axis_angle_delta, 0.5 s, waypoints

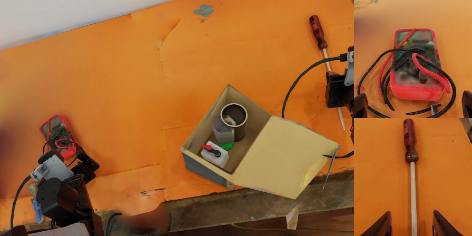R 413 -343 52, 80 -10 -59, -12 -99 0, 39. L 357 371 53, 82 41 -39, 44 -90 -2, 89. Camera 151 -35 713, 35 13 -93, -17 -96 -20

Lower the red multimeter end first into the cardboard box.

right position: 0.0 0.0 0.0; rotation: 0.76 0.61 0.21 0.2; gripper: 3.9
left position: 0.7 0.1 1.3; rotation: 0.26 -0.93 -0.25 4.0; gripper: 9.0
